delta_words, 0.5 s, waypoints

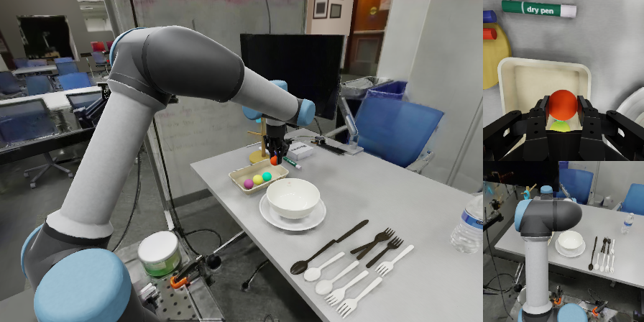R 113 478 861, 0 100 0, 54 0 -84, 34. Camera 575, -3 49 87, 100 5 0

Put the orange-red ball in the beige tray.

R down 63 away 7 tipaway 0 open 1
